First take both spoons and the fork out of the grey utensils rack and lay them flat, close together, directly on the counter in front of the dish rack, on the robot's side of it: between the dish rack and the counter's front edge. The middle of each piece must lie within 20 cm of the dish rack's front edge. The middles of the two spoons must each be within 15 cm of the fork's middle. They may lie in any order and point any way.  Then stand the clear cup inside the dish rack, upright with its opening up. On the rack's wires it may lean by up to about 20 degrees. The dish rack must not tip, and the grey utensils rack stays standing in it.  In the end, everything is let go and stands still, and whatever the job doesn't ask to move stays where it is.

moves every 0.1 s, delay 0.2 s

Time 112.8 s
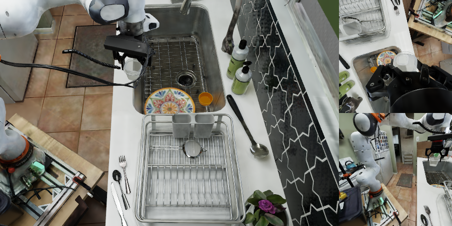C559 R465695406494598482403498523075e363624364

R517499471501495498490
R519499466501494498490
R517499473501495498490
R518499471500494498490
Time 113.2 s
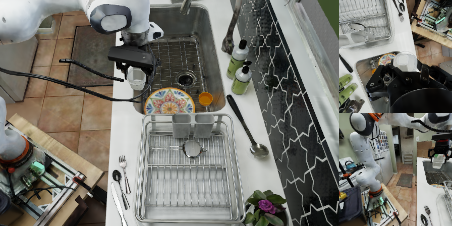C559 R469695395494598483402498520075e363624362

R519499469500494498490
R521499464500493498490
R519499471499494498490
R520499469499494498490
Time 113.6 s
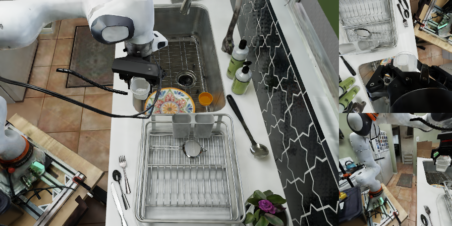C559 R473695384495598483402498517075e363623360

R521499468499494498490
R524499463499494498490
R521500470498495498490
R523500469498494498490
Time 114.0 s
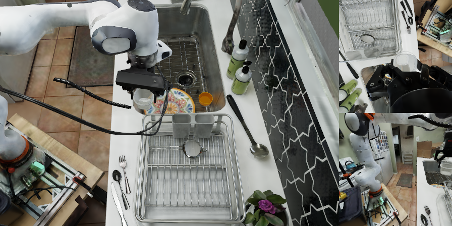C559 R477695373495599484401498514075e363623358

R525500468498494498490
R529501463498493499490
R527501470498494499490
R529501468498494499490
